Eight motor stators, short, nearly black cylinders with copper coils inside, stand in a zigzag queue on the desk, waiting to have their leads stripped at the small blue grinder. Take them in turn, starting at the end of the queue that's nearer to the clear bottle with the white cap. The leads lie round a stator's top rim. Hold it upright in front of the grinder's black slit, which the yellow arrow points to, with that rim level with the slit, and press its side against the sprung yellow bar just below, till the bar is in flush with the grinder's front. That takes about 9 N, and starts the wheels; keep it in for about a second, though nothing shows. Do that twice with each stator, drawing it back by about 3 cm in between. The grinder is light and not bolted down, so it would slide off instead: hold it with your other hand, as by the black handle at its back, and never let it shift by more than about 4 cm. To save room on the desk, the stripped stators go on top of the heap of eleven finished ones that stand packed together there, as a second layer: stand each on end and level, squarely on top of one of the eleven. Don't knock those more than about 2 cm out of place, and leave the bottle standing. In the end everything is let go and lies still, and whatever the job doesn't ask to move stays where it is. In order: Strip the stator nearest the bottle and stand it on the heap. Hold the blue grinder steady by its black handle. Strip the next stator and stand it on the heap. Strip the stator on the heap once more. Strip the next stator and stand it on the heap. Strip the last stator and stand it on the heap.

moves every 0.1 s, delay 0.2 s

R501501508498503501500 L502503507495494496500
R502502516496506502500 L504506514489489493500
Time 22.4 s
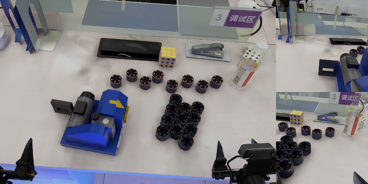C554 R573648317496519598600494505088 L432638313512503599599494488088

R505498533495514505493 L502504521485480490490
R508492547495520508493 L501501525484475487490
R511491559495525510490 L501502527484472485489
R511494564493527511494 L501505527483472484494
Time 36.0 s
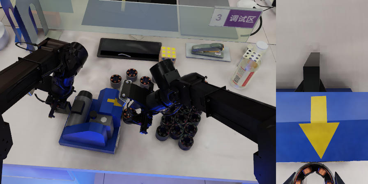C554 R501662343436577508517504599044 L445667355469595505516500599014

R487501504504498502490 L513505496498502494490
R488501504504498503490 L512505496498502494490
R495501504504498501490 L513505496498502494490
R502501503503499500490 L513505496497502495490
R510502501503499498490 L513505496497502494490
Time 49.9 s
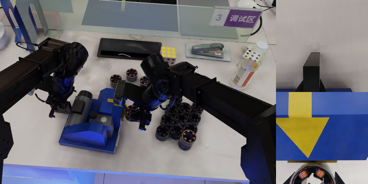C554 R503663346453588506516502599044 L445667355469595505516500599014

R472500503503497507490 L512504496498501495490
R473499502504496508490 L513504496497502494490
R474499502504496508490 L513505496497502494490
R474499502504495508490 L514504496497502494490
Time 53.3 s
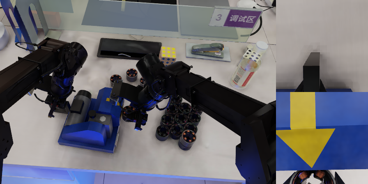C554 R501664346453588505517503599044 L444667355468595505515500599014

R476498504505496508490 L515504495497502494490
R476499504505496508490 L515504495498502494490
R476498504505496508490 L515504495498502494490
R476498504505496508490 L515504495497502494490
R476498504504496508490 L515504495497503494490
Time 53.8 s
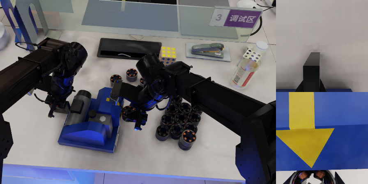C554 R501664346453588505517503598044 L444667355468595505515500599014

R476498504504496508490 L515504495497503494490
R476498504504496508490 L515504495497503494490
R476498504504496508490 L515504495497503494490
R476498504504496508490 L515504495497503494490
R484498503504496506490 L515504495497503494490
R493498501503497504490 L515504495497503494490
R504500500503497503490 L515504495497503494490
R513501498502498501490 L515505495497503494490
R515500498 L515504495497503494490
R522497495500501501490 L515504495497503494490
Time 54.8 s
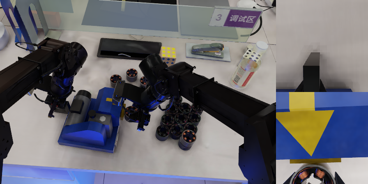C554 R503665346453588506517502599044 L444667355468595505515500599014

R527496498500514501490 L515504495497503494490
R527497498500526501490 L515504495497502494490
R528498501501534500490 L514504495497502494490
R529498504501537501490 L514504495497502494490
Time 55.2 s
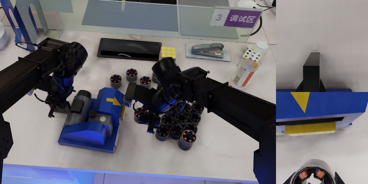C554 R512665344454588511526502596044 L444667355468595505515500599014

R530498505501538501490 L515504495497502494490
R532498505501538500490 L514504495497502494490
R532498504501538500490 L514504495498502494490
R532499503501538500490 L514504495498502494490
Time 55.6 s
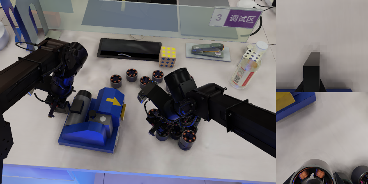C554 R522664344464588530565501576044 L444667355468595505516500599014

R533499503501538500490 L514504495497502494490
R533499503501538500490 L514504495497502494490
R534499503501538500490 L514504495497502494490
R535499501501538499490 L514504495497502494490
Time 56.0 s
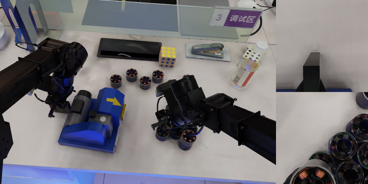C554 R533664344482588544592500538044 L444667355468595505516500599014

R536500499500539498490 L514505495497502494490
R537501498500539498490 L514504495497502494490
R532502495501535498490 L514504495497502494490
R527505492501531498490 L514504495497502494490
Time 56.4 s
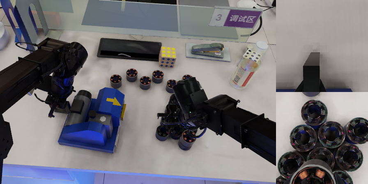C554 R543663344500588547600500499044 L444667355468595505516500599014

R516508488500520497490 L514504495497502494490
R507510486500509497490 L514504495497502494490
R504507490500503497490 L514504495497502494490
R506502497501502497490 L514504495497502494490
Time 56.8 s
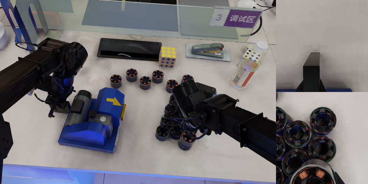C554 R550665341517588544593501463044 L444667355468595505516500599014

R506498501502502497490 L514504495497502494490
R506499501502502497490 L514504495497502494490
R507499501501502497490 L514504495497502494490
R507499501501501496490 L514504495497502494490
